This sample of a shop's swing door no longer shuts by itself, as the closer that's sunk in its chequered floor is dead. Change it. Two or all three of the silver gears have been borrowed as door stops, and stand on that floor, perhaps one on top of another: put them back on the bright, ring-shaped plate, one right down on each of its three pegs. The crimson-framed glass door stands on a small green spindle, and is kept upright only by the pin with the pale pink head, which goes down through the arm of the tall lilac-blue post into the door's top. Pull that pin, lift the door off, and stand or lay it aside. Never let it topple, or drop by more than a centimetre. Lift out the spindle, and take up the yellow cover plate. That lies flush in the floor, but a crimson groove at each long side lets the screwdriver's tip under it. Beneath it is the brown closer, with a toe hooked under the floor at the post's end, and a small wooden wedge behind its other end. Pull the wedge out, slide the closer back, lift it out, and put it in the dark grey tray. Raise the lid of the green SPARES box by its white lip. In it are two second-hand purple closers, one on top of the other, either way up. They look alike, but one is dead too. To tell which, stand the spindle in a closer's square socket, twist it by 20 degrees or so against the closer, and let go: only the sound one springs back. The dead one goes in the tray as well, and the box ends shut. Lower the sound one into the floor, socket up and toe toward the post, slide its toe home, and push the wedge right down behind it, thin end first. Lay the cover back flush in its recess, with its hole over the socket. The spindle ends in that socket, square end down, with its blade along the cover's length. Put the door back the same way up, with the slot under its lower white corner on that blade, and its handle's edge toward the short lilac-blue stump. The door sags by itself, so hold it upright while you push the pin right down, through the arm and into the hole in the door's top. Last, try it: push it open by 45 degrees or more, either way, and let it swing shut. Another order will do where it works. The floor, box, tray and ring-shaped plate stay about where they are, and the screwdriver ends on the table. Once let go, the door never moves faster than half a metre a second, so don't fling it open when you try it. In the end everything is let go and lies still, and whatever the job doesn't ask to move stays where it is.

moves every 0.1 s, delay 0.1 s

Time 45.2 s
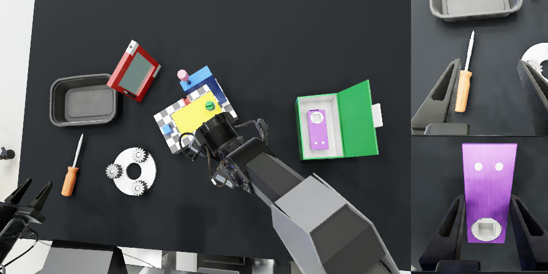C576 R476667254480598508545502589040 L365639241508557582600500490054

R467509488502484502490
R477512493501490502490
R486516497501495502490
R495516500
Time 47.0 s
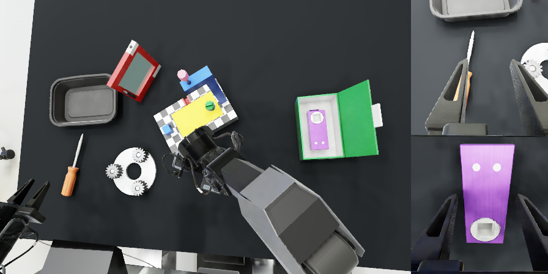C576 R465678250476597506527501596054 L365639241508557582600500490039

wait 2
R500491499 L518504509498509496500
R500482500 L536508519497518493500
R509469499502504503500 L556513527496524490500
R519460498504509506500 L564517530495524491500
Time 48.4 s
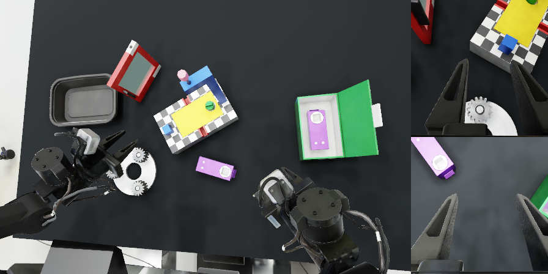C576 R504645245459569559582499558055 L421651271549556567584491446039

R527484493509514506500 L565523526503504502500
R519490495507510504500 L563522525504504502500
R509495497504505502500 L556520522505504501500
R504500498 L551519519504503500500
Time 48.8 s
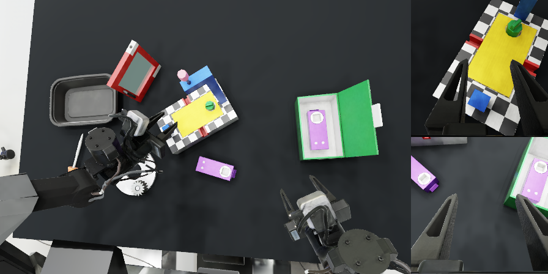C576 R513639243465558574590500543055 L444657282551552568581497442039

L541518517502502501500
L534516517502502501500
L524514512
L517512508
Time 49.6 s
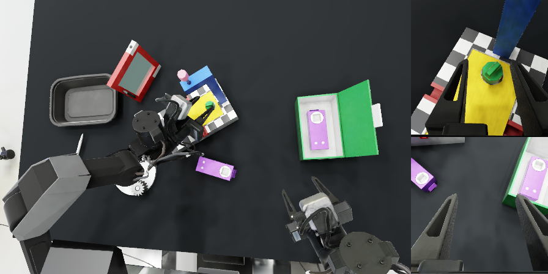C576 R514639242466557574591500542055 L462664292552549570580500440039

L502502499
L501501499
L501501499
L501501499
L501501499
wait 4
L502508500500498500500
L504515500500495500500
L504517499499496500500
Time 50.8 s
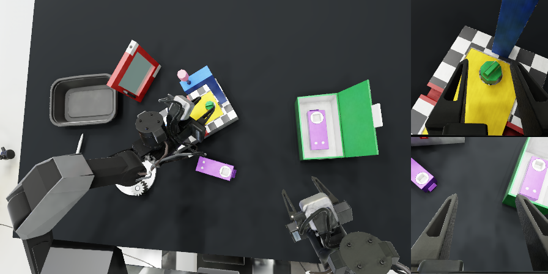C576 R514639242466557574591500542055 L463666292550549571581501442039

L503515498
L500507501
L499502502
hold
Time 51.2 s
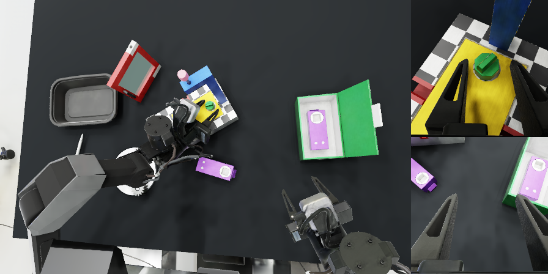C576 R514639242466557574591500542055 L464670291549550571582501443039

hold
L500500501500500499462
L499500501500500499461
L499500500500500500477
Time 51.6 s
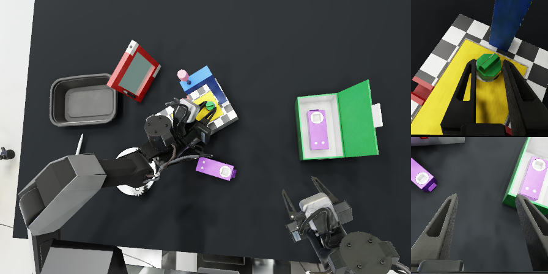C576 R514639242466557574591500542055 L464670291549550571582500443023

L499500500500500500478
L500500500500500500478
L500499501500500500478
L500489501
L501479501
L501477502
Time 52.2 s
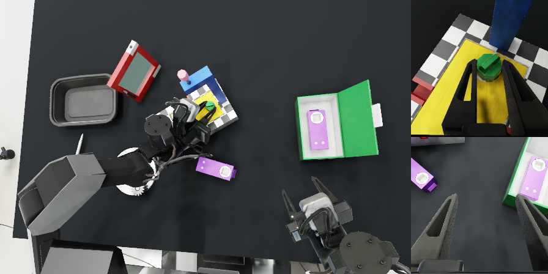C576 R514639242466557574591500542055 L464670291549551571582500443023

L501477503
L502479480502506497490
L504480457503512496490
L507485441501517499490
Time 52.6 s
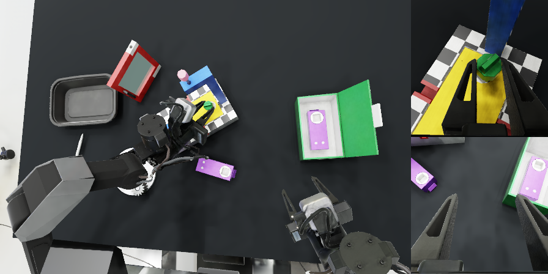C576 R514639242466557574591500542055 L464664287553549569580499439023

L508489437500519501490
L508492440500518500490
L507493444500517500490
L506495451500515500490
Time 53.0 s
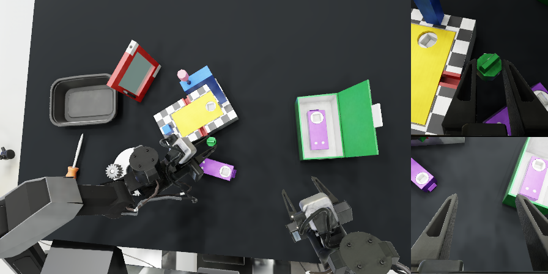C576 R514639242466557574591500542055 L467662264568550554562500422023

L506495457500513500490
L506502472500508499490
L506509483500505499490
L506512492
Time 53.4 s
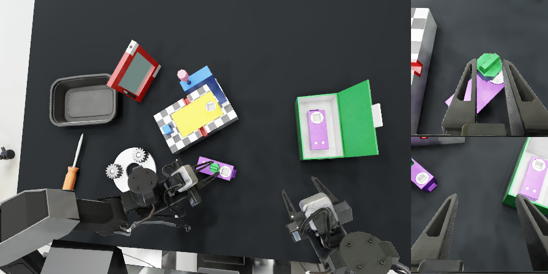C576 R514639242466557574591500542055 L469662250575550544551500414023

L506515494
L506512496
L506509497
L504505498
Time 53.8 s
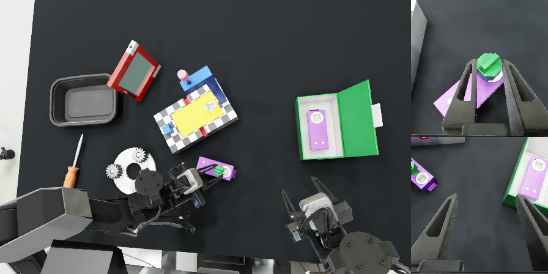C576 R514639242466557574591500542055 L471667248575550542549499413023

L502502499
L502499500
L501498500
L501498500
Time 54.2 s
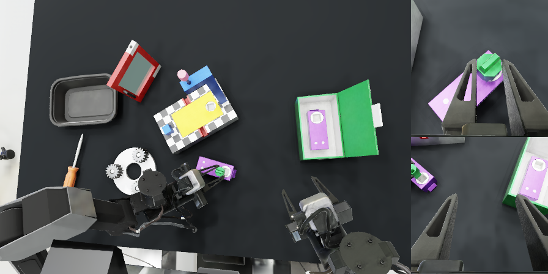C576 R514639242466557574591500542055 L471668248575551542549500413023

L501498500
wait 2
L503502500
L505505500
L503505499
L501504498
hold
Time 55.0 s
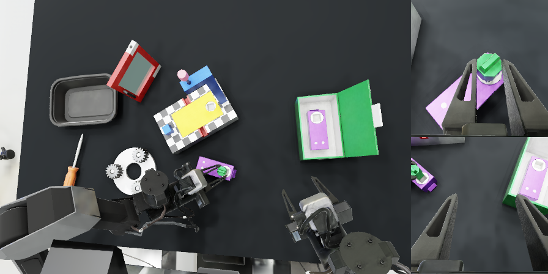C576 R514639242466557574591500542055 L472669248575550542549500413023

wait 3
L501501498500499500490
L502502498
L501504498
L499505499
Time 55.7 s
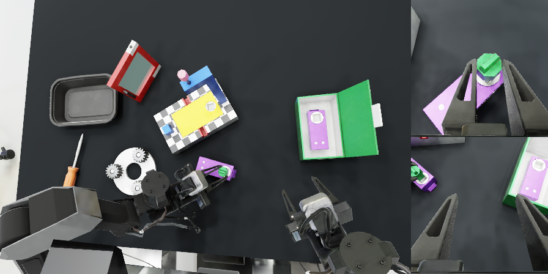C576 R514639242466557574591500542055 L473669248576550543549500413023

L499505499
L498506499
L498506500
L498506500
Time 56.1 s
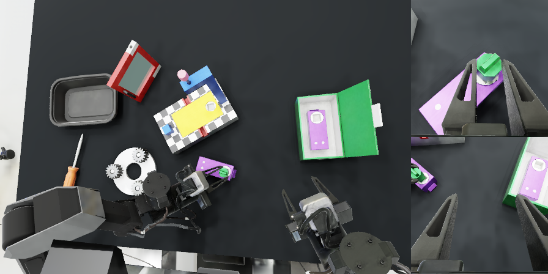C576 R514639242466557574591500542055 L473670247576549543549500413023

L499508500
L500510501
L500509501
L500506500
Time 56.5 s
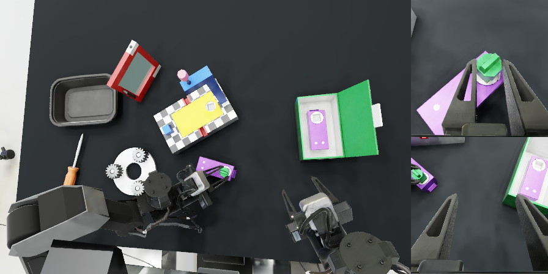C576 R514639242466557574591500542055 L473672247576549543549500413023

L499502500
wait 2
L499502500500508500490
L500503500500517500490
L498503503500520501490
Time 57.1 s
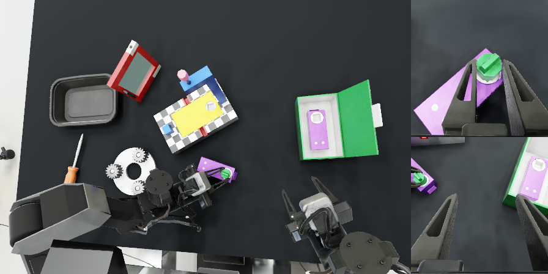C576 R514639242466557574591500542055 L474673246580549536541500409023

L496502505500520501490
L495502505500518502490
L496502506500517502490
L496502505500513502490
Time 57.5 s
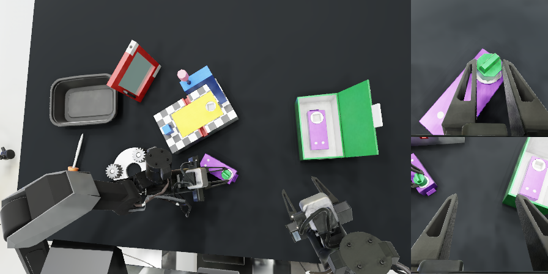C576 R514639242466557574591500542055 L475673246587548510511500401023

L496502506499509501490
L498502505500504501490
L498502505
L499502502
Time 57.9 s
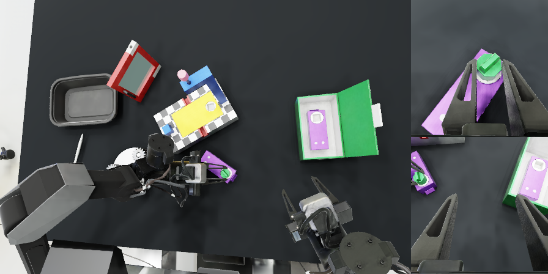C576 R514639242466557574591500542055 L474673246587549499499500400023

L499502502
L498502502
L499502502
L499502502
L499502502
L499502501
L499502501
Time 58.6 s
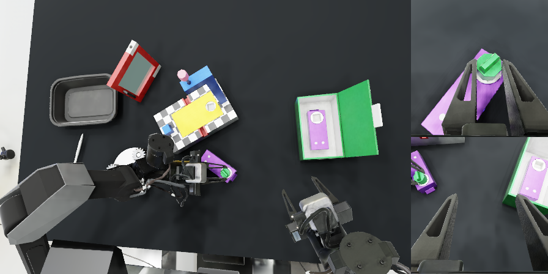C576 R514639242466557574591500542055 L474673247587549499499500400023

L499502501
L499502501
L499502500
L499502501
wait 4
L500499499499500500516
L500497499499500500516
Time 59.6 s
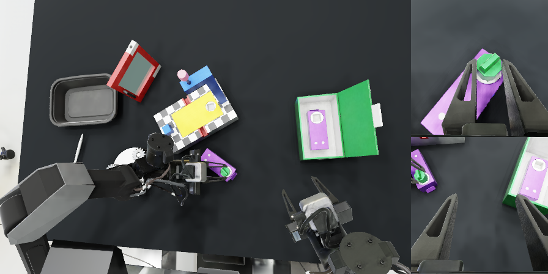C576 R514639242466557574591500542055 L474673247587549500500501400024

L500496499499500500513
L503493497
L503493497
L503493497
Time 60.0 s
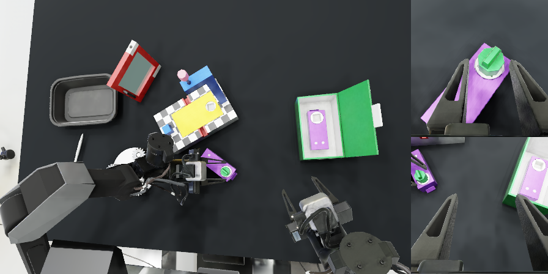C576 R514639242466557574591500542055 L473674248586551501501500400037

L503493497
L503493497
L502494497
L502495497
L502495499
L501496500
hold
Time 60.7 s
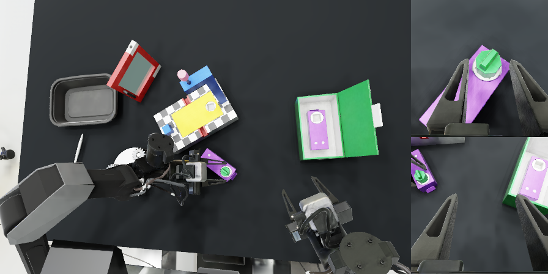C576 R514639242466557574591500542055 L473673247586551500500500400037

hold
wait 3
L502501501500493500500
L503501502500485500500
L502501498501491500500
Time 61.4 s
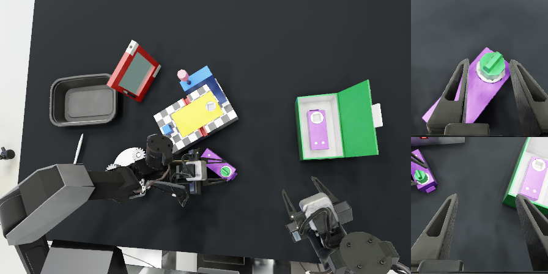C576 R514639242466557574591500542055 L474673248586550507508499400037

L501501495
hold
hold
hold
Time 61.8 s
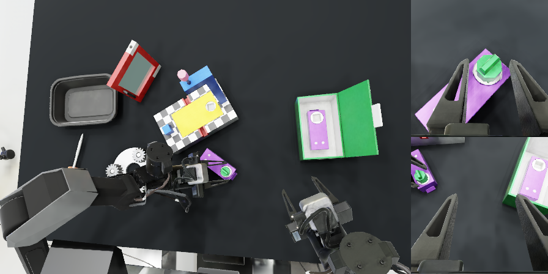C576 R514639242466557574591500542055 L474673248586550511513500401037

L500501500500500500463
L500501500500500500463
L500501500500500500477
L500501500500500500479
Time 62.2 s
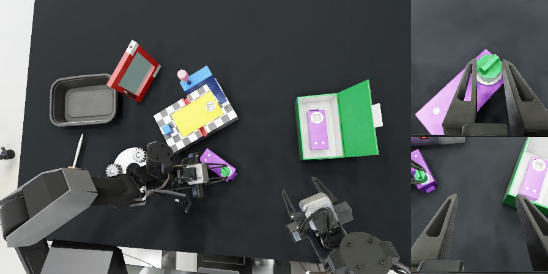C576 R514639242466557574591500542055 L474673248586550511513500401023

L500501500500500500479
L500501500500500500479
L499500501500490500490
L499500501500480500490
L501500497500478500490
L502500495500478499490
L503501494500478499490
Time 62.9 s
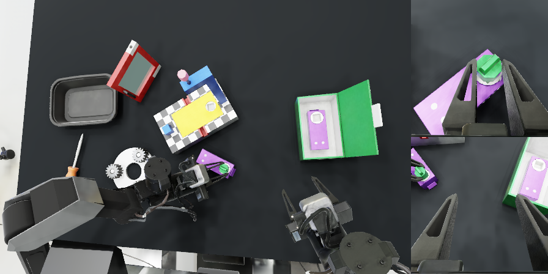C576 R514639242466557574591500542055 L473673250579550536541501409023

L503501493499479499490
L504501493499479499490
L504501494500478500490
L505502494500493499490
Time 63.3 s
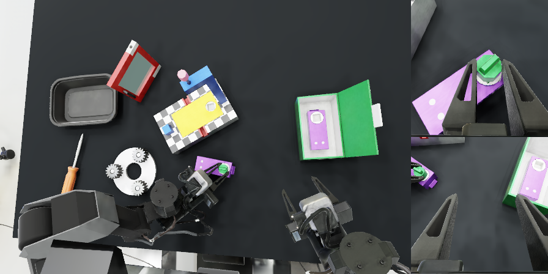C576 R514639242466557574591500542055 L473673250562550560570501428023

L506502493499508499490
L501501499499509500490
L497501502500506501490
L498500502
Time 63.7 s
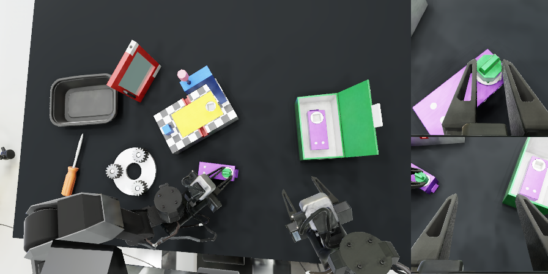C576 R514639242466557574591500542055 L475673247566549557566499425023

L498500502
L498500502
L498500502
L498500502
L498500502
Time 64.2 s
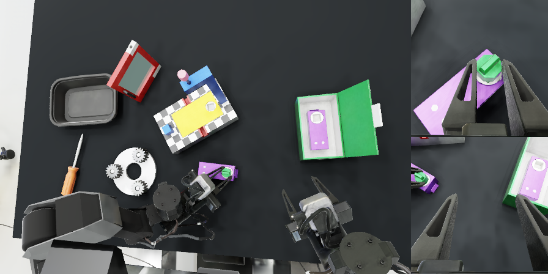C576 R514639242466557574591500542055 L475673248567549556564500423023

hold
hold
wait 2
L501490501
L502480501
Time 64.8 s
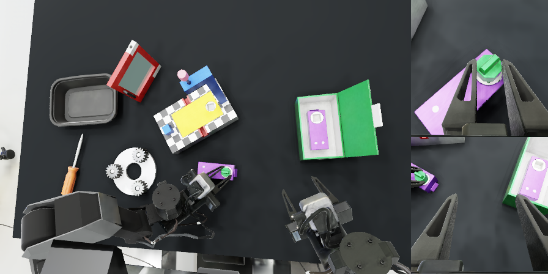C576 R514639242466557574591500542055 L474673248566550556564500424023

L504474491500504499490
L507471481501509497490
L508484468501515497490
L507498460501519498490
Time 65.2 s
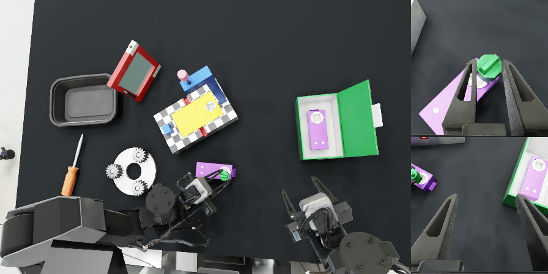C576 R514639242466557574591500542055 L475665244570550551558500419023

L506509461500518500490
L505513465499516501490
L504518476499511501490
L503522485499506500490
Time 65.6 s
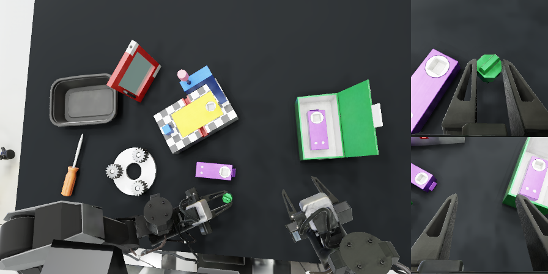C576 R514639242466557574591500542055 L476668231580549534538501408023

L503522492
L501522495
L501516497
L501513497
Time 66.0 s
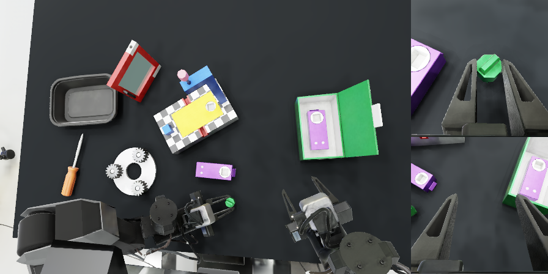C576 R514639242466557574591500542055 L477674228582549531535500406023

L501508497
L501504497
L501502498
L502501498
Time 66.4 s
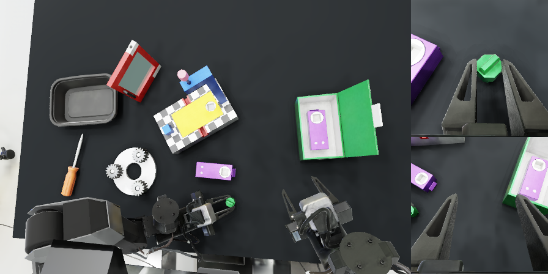C576 R514639242466557574591500542055 L477677228581550530535500406023

L502501498
L502501498
L501501498
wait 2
L501500499500500500516
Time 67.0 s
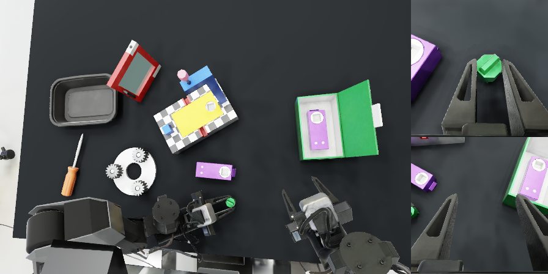C576 R514639242466557574591500542055 L477677228582549530535500406023

L500500499500500500516
L500501499499500501513
hold
hold
